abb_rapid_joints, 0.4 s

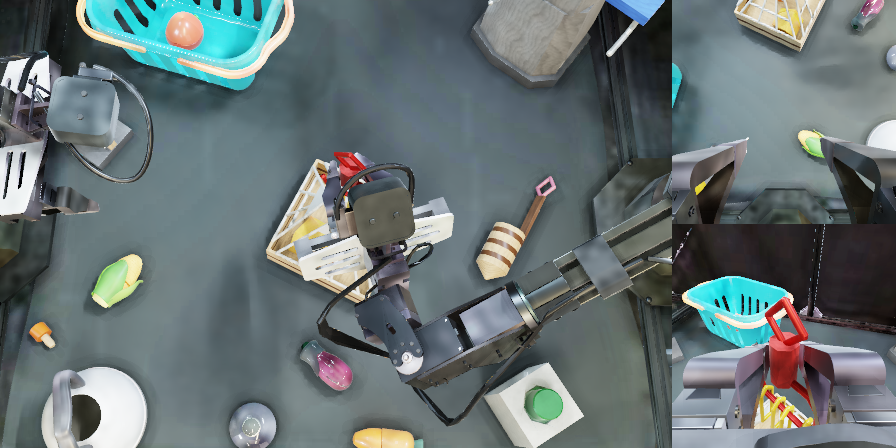R joints 27 19 4 -72 94 115, 0 -31 234, 93 27 -24, 28 -96 1, 18. L joints -1 -35 30 0 76 -1, 0 230 242, 0 -34 -94, -100 1 -1, 61. Camera -242 -14 848, 29 0 -96, 0 -100 0
T_ROB_R: MoveAbsJ [27.4,18.6,4.3,-72.4,93.8,115.1], vmax, fine, tool0;
T_ROB_R: g_MoveTo 18.2;
T_ROB_L: MoveAbsJ [-0.5,-34.9,29.8,0.4,75.6,-1.4], vmax, fine, tool0;
T_ROB_L: g_MoveTo 60.6;

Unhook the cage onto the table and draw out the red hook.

T_ROB_R: MoveAbsJ [28.2,19.8,6.6,-72.6,93.0,118.8], vmax, fine, tool0;
T_ROB_R: g_MoveTo 0.0;
